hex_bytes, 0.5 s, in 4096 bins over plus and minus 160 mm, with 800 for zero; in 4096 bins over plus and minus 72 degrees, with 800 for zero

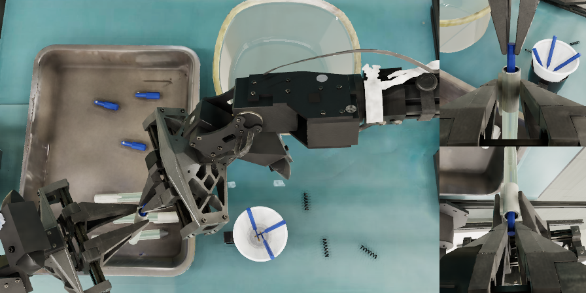R -88 597 87, -54 77 -33, 35 -15 -92, 5. L -108 630 74, 85 34 40, 46 -11 -88, 17. Camera 812, 0 97 26, 100 0 0

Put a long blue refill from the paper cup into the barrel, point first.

8038068017FB7FF8089348008087FC7FC802802FFF
